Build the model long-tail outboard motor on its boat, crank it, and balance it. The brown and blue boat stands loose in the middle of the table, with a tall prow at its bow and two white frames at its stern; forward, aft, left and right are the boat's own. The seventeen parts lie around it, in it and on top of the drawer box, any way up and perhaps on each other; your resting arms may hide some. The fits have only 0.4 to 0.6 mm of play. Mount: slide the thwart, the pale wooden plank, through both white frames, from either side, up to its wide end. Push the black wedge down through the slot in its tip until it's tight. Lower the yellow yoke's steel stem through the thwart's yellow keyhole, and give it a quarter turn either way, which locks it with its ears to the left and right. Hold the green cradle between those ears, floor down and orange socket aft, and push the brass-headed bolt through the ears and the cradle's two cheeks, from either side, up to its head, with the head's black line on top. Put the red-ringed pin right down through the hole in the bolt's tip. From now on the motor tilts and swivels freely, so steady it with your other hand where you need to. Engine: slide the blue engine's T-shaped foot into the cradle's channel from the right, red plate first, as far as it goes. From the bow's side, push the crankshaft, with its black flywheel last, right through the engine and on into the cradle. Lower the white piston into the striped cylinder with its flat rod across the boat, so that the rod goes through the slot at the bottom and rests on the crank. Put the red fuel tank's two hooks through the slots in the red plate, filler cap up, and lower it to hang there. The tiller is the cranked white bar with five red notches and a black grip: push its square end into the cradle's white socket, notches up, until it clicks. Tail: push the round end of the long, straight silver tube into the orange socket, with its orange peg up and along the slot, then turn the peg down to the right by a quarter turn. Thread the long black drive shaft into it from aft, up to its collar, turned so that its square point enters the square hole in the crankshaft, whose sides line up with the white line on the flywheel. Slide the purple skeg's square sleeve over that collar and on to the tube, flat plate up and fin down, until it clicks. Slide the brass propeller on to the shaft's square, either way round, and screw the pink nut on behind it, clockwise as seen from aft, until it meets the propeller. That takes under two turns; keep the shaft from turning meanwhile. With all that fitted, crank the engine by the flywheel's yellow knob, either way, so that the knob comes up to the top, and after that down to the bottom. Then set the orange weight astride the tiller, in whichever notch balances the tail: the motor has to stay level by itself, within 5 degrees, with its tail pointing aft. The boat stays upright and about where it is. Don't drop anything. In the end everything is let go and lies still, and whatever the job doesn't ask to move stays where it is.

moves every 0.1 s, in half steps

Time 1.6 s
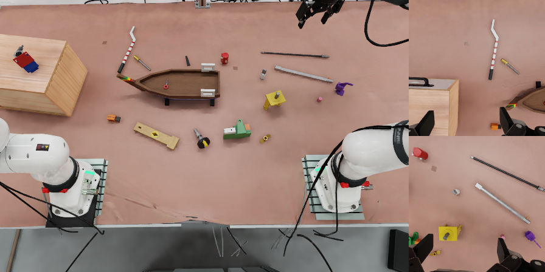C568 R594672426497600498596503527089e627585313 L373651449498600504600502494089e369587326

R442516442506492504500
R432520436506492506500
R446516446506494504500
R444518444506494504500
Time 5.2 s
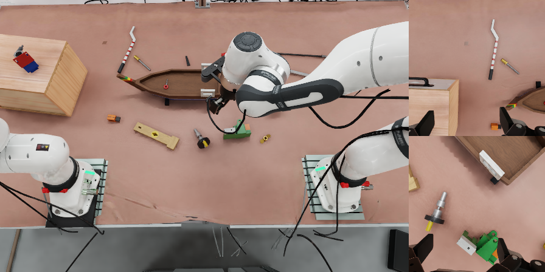C568 R517710365490599504574505567089e615587314 L373651449498600504600502494089e369587326

R431534466506492508500
R421538459508490510500
R433530464506492508500
R431534462506490510500
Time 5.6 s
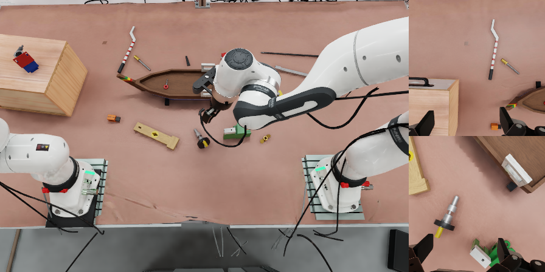C568 R508716360487599507570504572089e611588320 L373651449498600504600502494089e369587326

R429536463508490514500
R421540459507488516500
R435534464506492514500
R435538464505490516500
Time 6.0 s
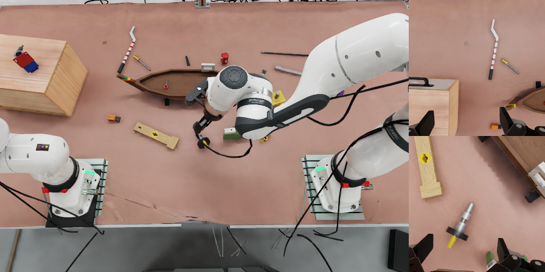C568 R499721354480597510564505576089e607591327 L373651449498600504600502494089e369587326

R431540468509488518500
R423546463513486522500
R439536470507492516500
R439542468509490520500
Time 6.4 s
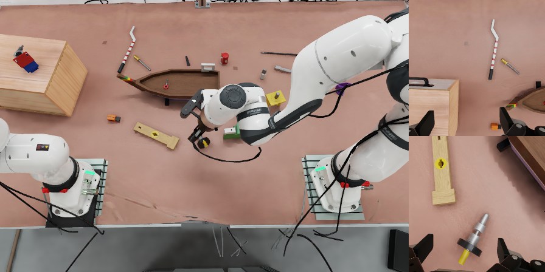C568 R492727349471595515559506580089e601594332 L373651449498600504600502494089e369587326

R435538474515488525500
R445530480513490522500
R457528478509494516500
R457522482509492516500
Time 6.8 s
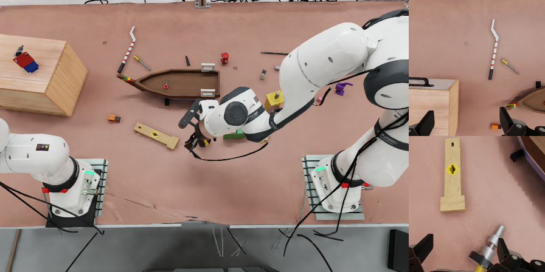C568 R485733345461590520553505584089e592598332 L373651449498600504600502494089e369587326

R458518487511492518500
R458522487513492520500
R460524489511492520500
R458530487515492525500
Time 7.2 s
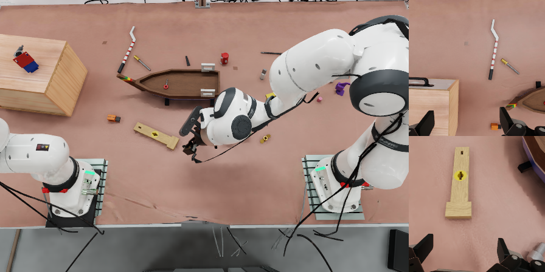C568 R482736343451584524549503587089e587601331 L373651449498600504600502494089e369587326

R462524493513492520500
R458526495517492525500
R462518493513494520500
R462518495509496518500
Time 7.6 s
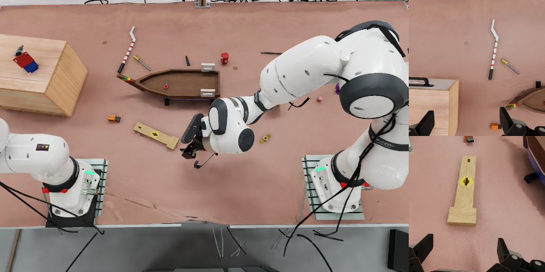C568 R478740343443577529545500589089e583604331 L373651449498600504600502494089e369587326

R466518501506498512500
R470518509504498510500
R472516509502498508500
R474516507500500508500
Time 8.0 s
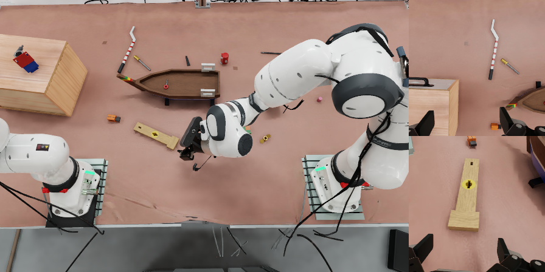C568 R475744343439573530543499590089e580607332 L373651449498600504600502494089e369587326

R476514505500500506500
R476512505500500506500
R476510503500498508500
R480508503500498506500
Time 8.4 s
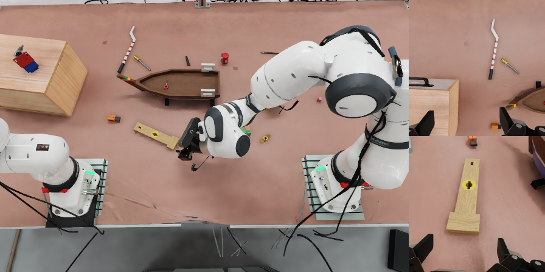C568 R473746343438572531543498590089e578609333 L373651449498600504600502494089e369587326

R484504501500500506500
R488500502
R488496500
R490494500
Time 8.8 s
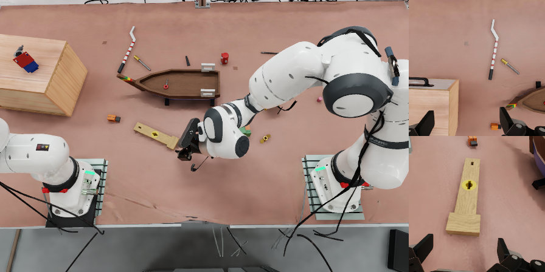C568 R472747344438572531543498590089e577610334 L373651449498600504600502494089e369587326

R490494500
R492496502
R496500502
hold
